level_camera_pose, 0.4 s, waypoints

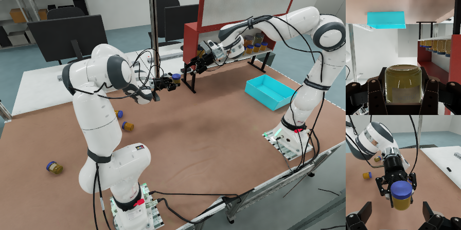R 97 573 1008, -86 47 -20, -23 1 97, 88. L 30 654 999, 88 19 44, -45 -1 89, 53. Camera 950, 0 69 73, 100 -1 0
R524643502414547480477501597088 L507664500588519544455499589053

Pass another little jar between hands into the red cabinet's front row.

R507653499416550481478499598088 L507664500588519543456500590012
